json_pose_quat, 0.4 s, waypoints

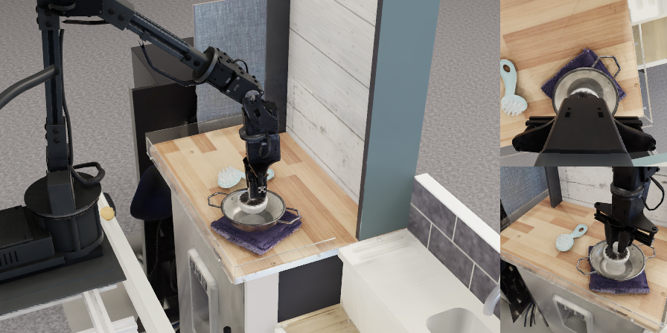R 272 -52 73, 6 -1 -100, -24 -97 0, 13. Camera -119 -914 716, 34 77 -54, 91 -40 0
{"arm": {"position": [0.272, -0.052, 0.073], "rotation": [0.001, 0.992, -0.123, 0.029], "gripper": 0.013}}

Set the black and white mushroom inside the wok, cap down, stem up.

{"arm": {"position": [0.270, -0.051, 0.050], "rotation": [0.002, 0.993, -0.121, 0.004], "gripper": 0.000}}
